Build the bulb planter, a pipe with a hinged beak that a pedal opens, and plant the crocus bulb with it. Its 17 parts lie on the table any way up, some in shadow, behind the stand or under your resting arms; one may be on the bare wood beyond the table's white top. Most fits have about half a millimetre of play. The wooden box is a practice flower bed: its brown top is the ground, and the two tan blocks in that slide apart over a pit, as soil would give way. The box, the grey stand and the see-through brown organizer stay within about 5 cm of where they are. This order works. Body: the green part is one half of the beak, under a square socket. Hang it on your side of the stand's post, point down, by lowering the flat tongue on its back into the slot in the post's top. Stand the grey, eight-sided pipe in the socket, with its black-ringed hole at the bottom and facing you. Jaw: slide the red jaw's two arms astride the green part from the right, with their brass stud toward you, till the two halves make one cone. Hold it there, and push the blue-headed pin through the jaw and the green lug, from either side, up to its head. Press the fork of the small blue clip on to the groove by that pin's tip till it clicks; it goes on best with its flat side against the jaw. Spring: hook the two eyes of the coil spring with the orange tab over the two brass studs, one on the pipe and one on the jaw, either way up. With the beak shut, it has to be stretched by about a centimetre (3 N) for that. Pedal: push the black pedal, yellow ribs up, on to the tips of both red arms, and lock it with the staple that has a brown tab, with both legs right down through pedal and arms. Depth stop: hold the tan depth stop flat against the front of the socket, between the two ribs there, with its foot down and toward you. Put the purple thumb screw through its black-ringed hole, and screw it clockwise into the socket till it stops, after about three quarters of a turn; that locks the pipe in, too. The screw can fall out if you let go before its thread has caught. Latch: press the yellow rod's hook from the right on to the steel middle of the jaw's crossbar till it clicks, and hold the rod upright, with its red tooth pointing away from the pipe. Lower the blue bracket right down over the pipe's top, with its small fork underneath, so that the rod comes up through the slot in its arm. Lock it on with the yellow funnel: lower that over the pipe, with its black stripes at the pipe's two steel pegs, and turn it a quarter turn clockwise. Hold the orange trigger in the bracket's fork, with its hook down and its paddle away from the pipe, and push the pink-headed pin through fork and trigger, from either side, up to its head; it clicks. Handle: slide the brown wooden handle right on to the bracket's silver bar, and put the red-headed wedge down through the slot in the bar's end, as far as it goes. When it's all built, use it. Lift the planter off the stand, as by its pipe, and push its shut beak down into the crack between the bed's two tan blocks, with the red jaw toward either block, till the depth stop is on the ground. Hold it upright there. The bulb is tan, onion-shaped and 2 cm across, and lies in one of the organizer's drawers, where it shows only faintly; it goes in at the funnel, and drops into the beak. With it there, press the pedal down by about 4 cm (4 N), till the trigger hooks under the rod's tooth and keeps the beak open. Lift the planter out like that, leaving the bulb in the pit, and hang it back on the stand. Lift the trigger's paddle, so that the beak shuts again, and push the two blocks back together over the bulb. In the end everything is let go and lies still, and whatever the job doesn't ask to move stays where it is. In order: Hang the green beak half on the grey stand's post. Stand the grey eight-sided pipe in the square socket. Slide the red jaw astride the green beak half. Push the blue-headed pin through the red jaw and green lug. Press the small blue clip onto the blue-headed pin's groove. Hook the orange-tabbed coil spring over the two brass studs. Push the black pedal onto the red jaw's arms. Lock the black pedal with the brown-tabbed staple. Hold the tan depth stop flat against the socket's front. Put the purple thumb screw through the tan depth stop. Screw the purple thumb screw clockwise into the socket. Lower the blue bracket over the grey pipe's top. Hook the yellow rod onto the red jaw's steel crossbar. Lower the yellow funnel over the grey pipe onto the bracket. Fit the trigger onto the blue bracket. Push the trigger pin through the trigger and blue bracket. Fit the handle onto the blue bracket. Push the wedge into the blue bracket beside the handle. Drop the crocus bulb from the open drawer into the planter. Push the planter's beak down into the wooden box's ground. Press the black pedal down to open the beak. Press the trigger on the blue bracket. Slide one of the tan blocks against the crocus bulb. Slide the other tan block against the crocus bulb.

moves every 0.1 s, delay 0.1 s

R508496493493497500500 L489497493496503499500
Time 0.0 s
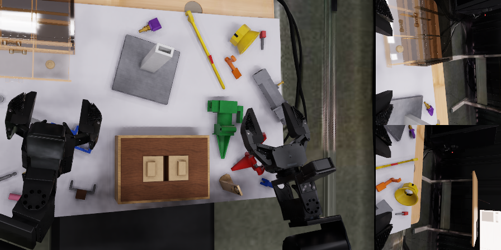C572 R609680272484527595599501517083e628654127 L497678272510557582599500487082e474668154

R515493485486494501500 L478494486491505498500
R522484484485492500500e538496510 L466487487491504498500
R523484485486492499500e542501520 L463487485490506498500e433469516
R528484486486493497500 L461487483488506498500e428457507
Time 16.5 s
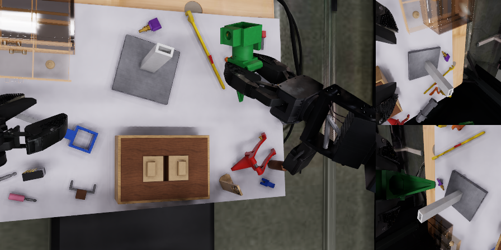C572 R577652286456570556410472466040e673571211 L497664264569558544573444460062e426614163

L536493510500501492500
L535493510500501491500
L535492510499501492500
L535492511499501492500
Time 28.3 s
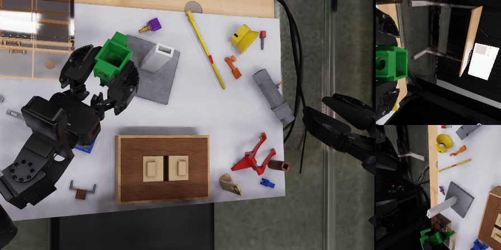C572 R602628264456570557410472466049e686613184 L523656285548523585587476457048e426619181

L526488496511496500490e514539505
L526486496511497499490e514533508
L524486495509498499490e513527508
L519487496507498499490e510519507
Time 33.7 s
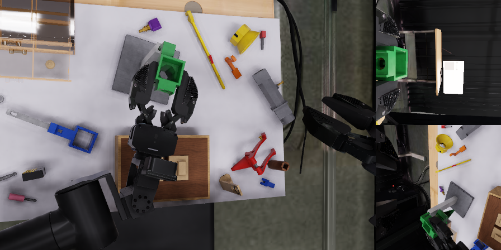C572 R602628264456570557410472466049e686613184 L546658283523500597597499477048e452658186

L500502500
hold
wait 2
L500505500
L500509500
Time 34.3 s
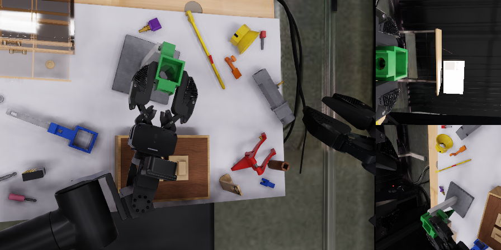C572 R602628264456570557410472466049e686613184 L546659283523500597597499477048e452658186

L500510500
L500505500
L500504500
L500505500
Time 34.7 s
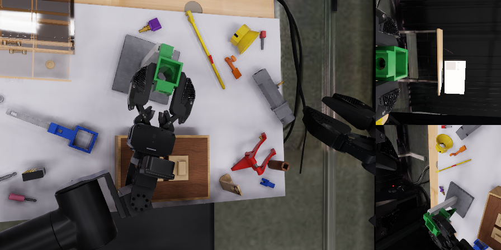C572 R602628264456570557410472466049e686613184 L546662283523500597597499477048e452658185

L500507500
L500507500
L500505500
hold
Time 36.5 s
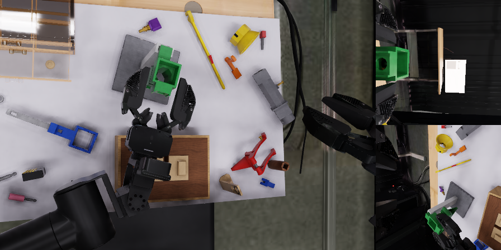C572 R602628264456570557410472466049e686613184 L545664281524500597597499476063e451658183

L495499478
L496500480
L497499488
L498499490
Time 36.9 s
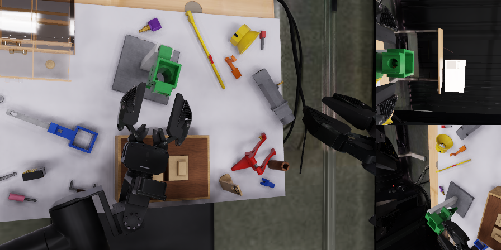C572 R602628264456570557410472466049e686613184 L543665274524500597597499476063e448656180

L497499490
L498499490
L498499492
L498498492
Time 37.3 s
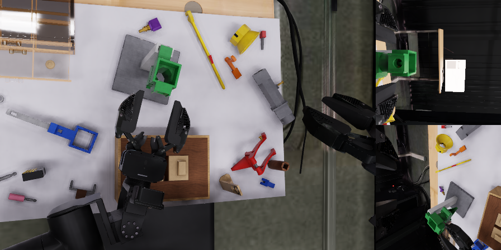C572 R602628264456570557410472466049e686613184 L543664270524500597597499476063e447655178

L498499492
L498499492
L499499494
L500499497
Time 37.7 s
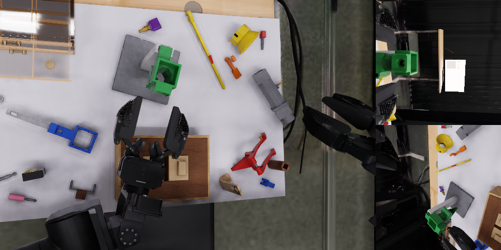C572 R602628264456570557410472466049e686613184 L542665268524500597597499476063e446654177

L500498499
hold
hold
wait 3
R505514502499499495514
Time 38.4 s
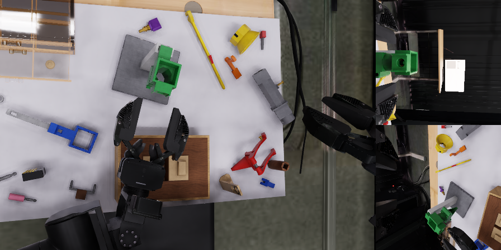C572 R602628264456570557410472466049e686612184 L542664268524500597597499476063e446654177

R510528504498499491514
R511536504497498489511
R506523501498499494505
R506523502498499493500
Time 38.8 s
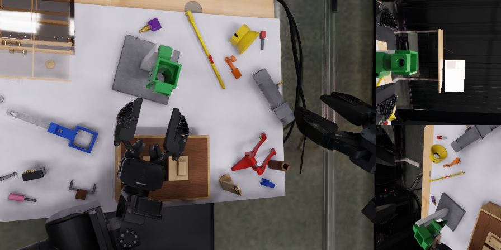C572 R606639266464576555408482465062e687608185 L542664267524500597597499476063e446654177

R509530505498498490500
R510536504497497488500
R505523501497498494500
R504523502497498493500
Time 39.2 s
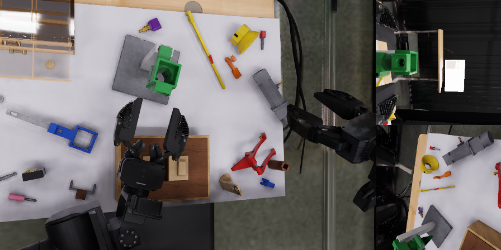C572 R610649268473581552408493462062e687601187 L542664267524500597597499476063e446654177

R508529506498498489500
R509534505497498488500
R507536503496497488500
R508537505496497487500
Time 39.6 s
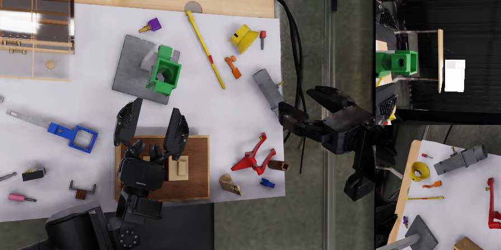C572 R613661272485585550409507460062e684587194 L542664267524500597597499476063e446654177

R507533504496498488500
R508533505497498488500
R509534508497497486500
R507528505497498489500
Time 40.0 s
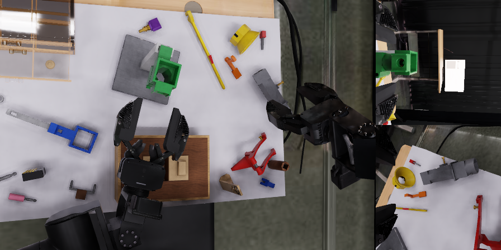C572 R616675274500589546413523456062e676574207 L542664267524500597597499476063e446654177

R506525506498498489500
R506524506498498489500
R504523505498498490500
R503515503498499494500
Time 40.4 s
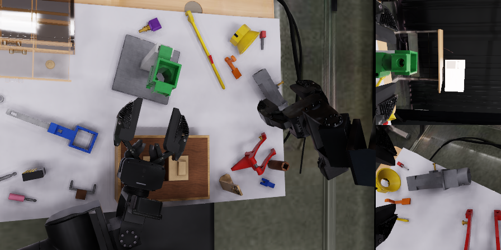C572 R619684277512589544419534453062e666570220 L542664267524500597597499476063e446654177

R503512502498499494500
R503511503499499494500
R502511503499499495500
R502509502499499496500
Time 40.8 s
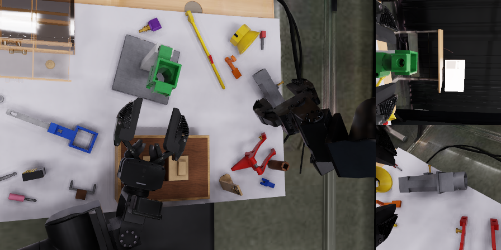C572 R620689277519589542423540450062e660570227 L542664267524500597597499476063e446654177

R501507503499499496500
R501507502500499496500
R502506502500500496500
R502506501499500497500
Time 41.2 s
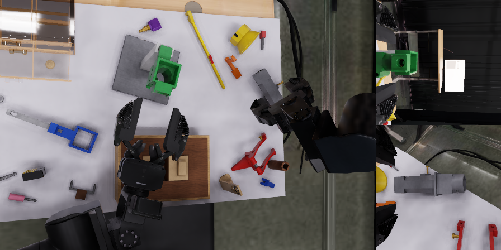C572 R621691278523588542426544449062e657571230 L542664267524500597597499476063e446654177

R500503502
hold
hold
hold
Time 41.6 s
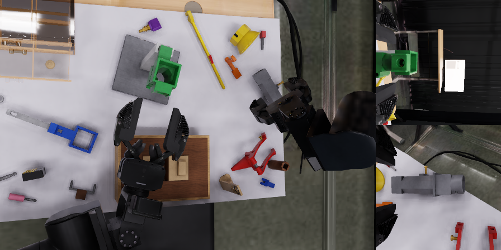C572 R621692278524588541426545449062e655572232 L542664267524500597597499476063e446654177

R508513499
R515523499
R518525496500501499500
R512520499
R509518502
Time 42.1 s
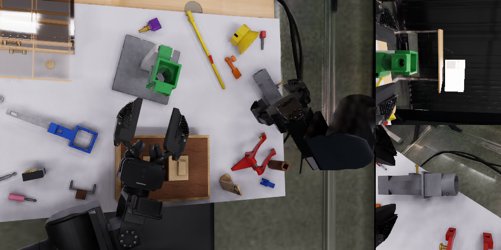C572 R626700278525587542427546449062e657576233 L542664267524500597597499476063e446654177

R507515503
R506512502
R504509502
R504507503
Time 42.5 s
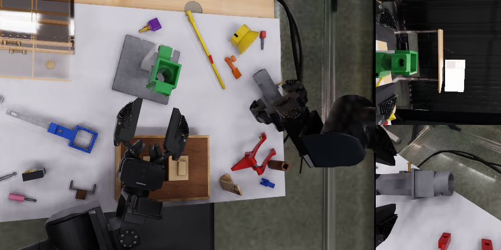C572 R628705279525587542427545449062e657580234 L542664267524500597597499476063e446654177

R503507503
R503507503
R502507503
R502506503
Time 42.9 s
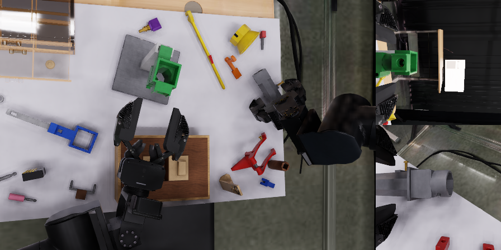C572 R629708281525587542427545449062e656581235 L542664267524500597597499476063e446654177

R501503502
hold
hold
hold
R500500500500500500460
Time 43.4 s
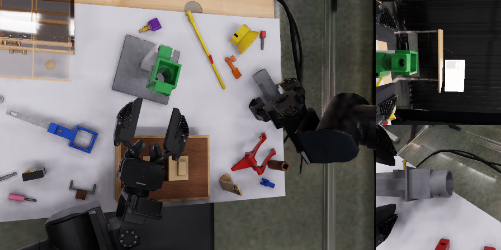C572 R629709281525587542427545449062e656582235 L542664267524500597597499476063e446654177

R500500500500500500460
R501500500500500500460
R500501498499500501462
R501501497499500500463
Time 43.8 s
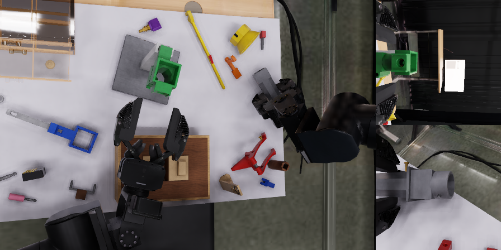C572 R629708282525587542427546449038e656582235 L542664267524500597597499476063e446654177

R501500497499500500463
R501501498499500500463
R501501498
R501501498
R501501498
R501501498
R501501498
R501501498
R501500498
R501500498
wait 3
L485502500500499499500
L470504500
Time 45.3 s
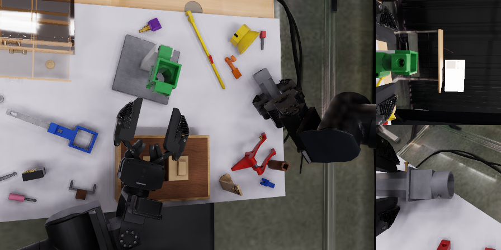C572 R629708281525587542427545449038e656581235 L540664267524499597597498476063e444652176

L462508501500499499500
L474506501
L474505502
L468503503
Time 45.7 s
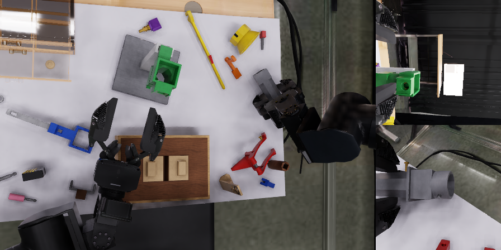C572 R629708281525587542427545449038e656581235 L528665267524499597597497476063e437643175

L462504505
L474503504
L474502503
L468501502
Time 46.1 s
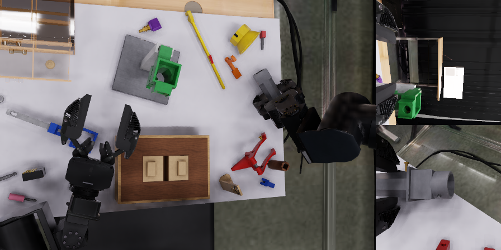C572 R629708281525587542427545449038e656581235 L516666268523499597597497476063e431633175

L462502502
L474501501
L474501500
L468499500
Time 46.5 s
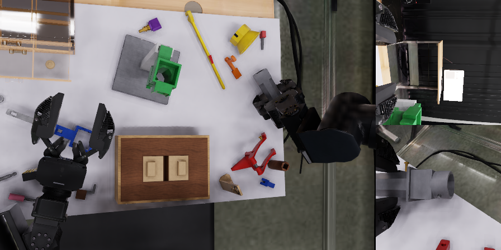C572 R629708281525587542427545449038e656581235 L505665268524499597597497476063e427624175

L463500500500500501500
L474500500
L478500498
L480499497500501501500
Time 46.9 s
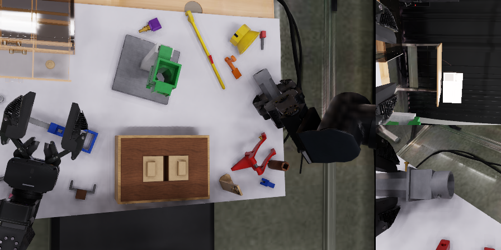C572 R629708281525587542427545449038e656581235 L493665268524498597597497476063e425616176

L481501498
L484501499
L487501498499500501500
L490501498
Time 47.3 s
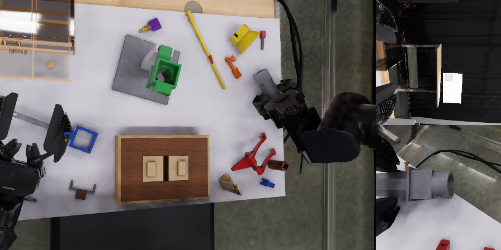C572 R629708281525587542427545449038e656581235 L487664267524499597597499476063e424611177

L492501499
L492500499
L492500499
L492501499
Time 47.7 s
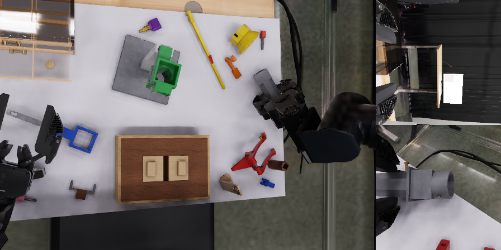C572 R629708281525587542427545449038e656581235 L484664267525499597597499475063e424609177

L494501499
L496501500
L498501500
hold
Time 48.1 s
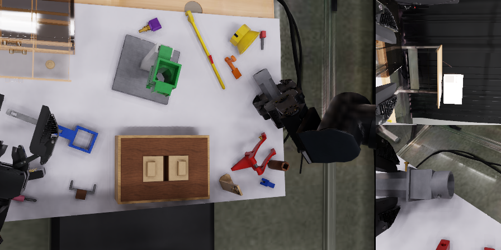C572 R629708281525587542427545449038e656581235 L482664267524499597597499475063e424608177

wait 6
R500487500
R500473500
R496469502501505504490
R492474499501510509490
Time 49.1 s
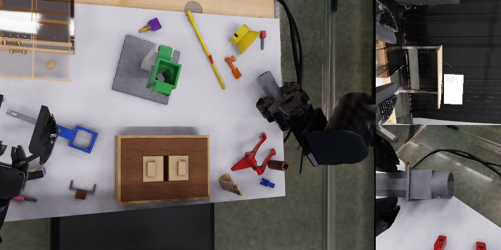C572 R629702278525589538424542450038e659577231 L482664267524499597597499476063e424608177

R489478496500512512490
R487479496500513513490
R487479496500513513490
R488480496500514513490
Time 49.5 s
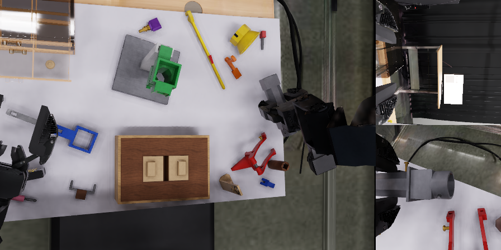C572 R625695273515594531410526465038e666575223 L482664267524499597597499476063e424608177

R488480496499514513490
R488480496499514512490
R488480497499514512490
R488481497500514513490
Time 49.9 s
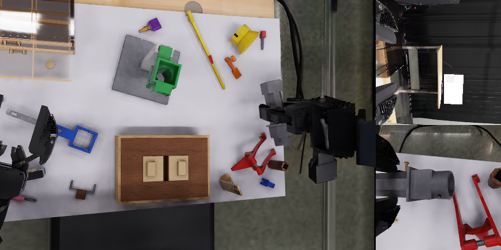C572 R619689268502597524402506484038e673577214 L482664267524499597597499476063e424608177

R488481497499514513490
R488481496498514512490
R488481498499514512490
R488482498498514512490
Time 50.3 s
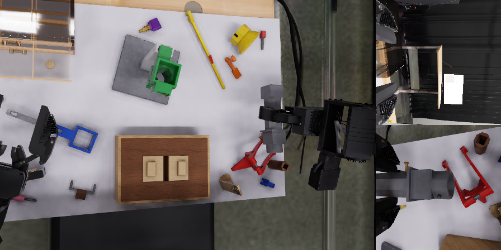C572 R614682264488597520401487504038e679581205 L482664267524499597597499476063e424608177

R488483497497514512490
R488482499498514512490
R487483499497514513490
R486483500496514513490
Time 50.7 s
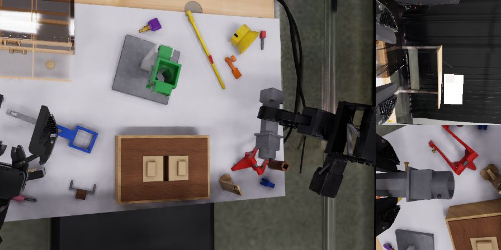C572 R607676261473595517408470525038e684589197 L482664267524499597597499476063e424608177

R487483501496514512490
R487483501496514512490
R486483502496513513490
R485483504495513513490
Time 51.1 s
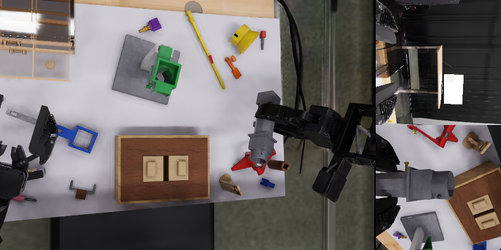C572 R600670259458590515422456545038e686597191 L482664267524499597597499476063e424608177

R485483505494512513490
R485483506494512512490
R485483507494512512490
R484483507494512513490
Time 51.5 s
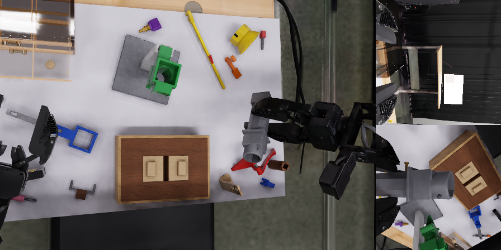C572 R593663259444582513440449562038e687600188 L482664267524499597597499476063e424608177

R484483508493511513490
R484484509492511513490
R484485511492510512490
R484486512492510512490
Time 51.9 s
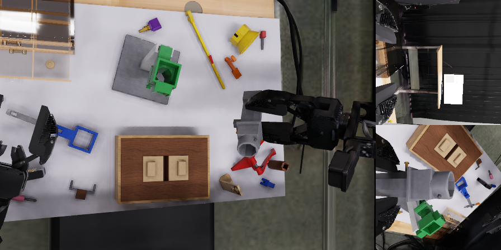C572 R584656261430570513462448576038e686598190 L482664267524499597597499476063e424608177

R484486513491510512490
R483486513490510512490
R482485515490509512490
R480485515490508512490
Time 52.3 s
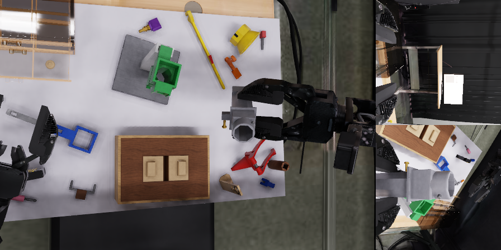C572 R575649264419557513483455588038e685591196 L482664267524499597597499476063e424608177

R479485516490508512490
R478485516490507512490
R476486517489507512490
R474487518489507511490
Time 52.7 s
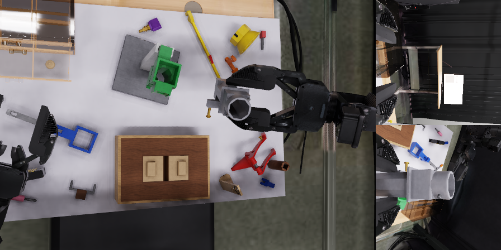C572 R565643270411543515501470595038e680585205 L482664267524499597597499476063e424608177

R472489517489506511490
R470491517489506511490
R481496512493504506490
R482500509495502504490
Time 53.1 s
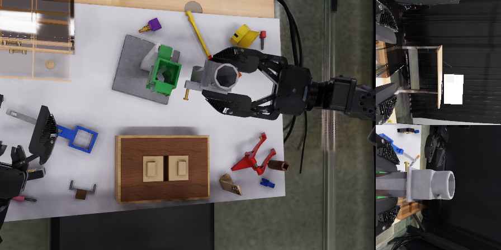C572 R554639275407532516512486598038e674583216 L482664267524499597597499476063e424608177

R481501511494503505490
R480502510494503505490
R484502509496502503490
R488501506498501502490
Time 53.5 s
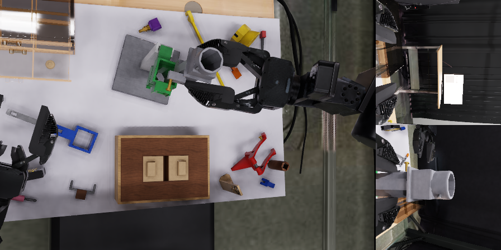C572 R547640279406528518518496598038e670583222 L482664267524499597597499476063e424608177

R492503505499501502490
R495505504
R496506503499500500490
R496505503
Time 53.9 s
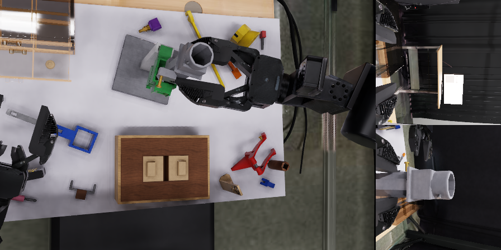C572 R545642279405527519519499598038e668585225 L482664267524499597597499476063e424608177

R496504503500500500490
R496505503
R497503503500500501490
R499500502
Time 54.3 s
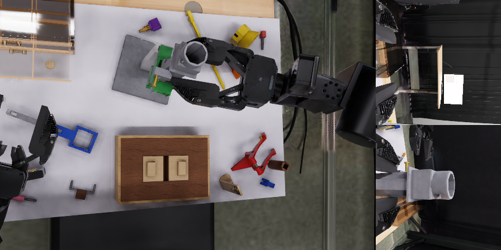C572 R543645280405526519520500598038e667585227 L482664267524499597597499476063e424608177

R500499502
R499498502
R499498502
R499498502
R500498501
R500498501
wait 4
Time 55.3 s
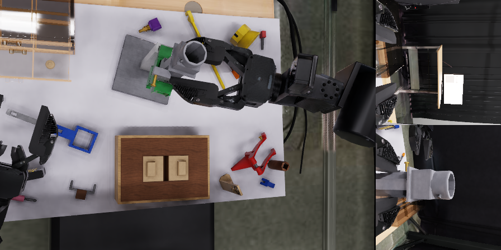C572 R543644280405526519519500598038e666586227 L482664267524499597597499476063e424608177

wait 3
R500502500501500500490
R501505500502500500490
R501505500
R500503500
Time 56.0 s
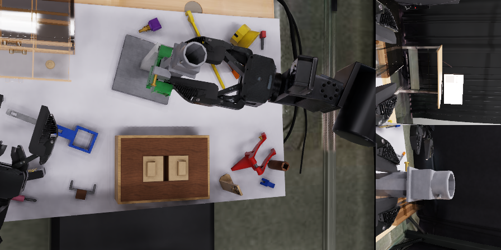C572 R543645280405525519519498598038e666587227 L482664267524499597597499476063e424608177

R500502500
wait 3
R500502499
R500502499
hold
hold
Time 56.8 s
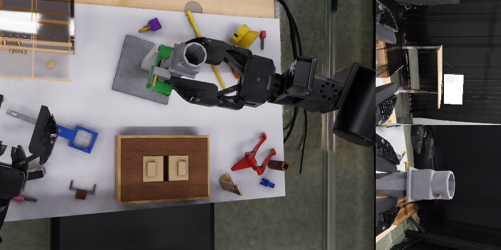C572 R543646280405525519519498598038e666587228 L482664267524499597597499476063e424608177

hold
R499502499
R499503499
R500504499
R500504501
R500504501
R500505500
